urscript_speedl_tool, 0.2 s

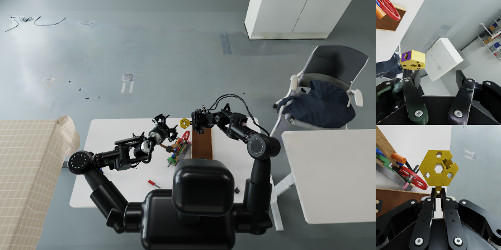R 42 957 633, -45 79 43, -10 -52 85, 11. L -66 889 596, 38 43 82, -63 -53 57, 62. Camera 1267, 1 84 54, 100 -2 0

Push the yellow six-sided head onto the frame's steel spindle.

speedl(in_tool([0.069, 0.052, -0.005, -0.05, 0.06, -0.16]), a=5) # right
rq_move(255) # right
speedl(in_tool([-0.014, -0.099, 0.060, 0.10, 0.07, 0.03]), a=5) # left
rq_move(73) # left
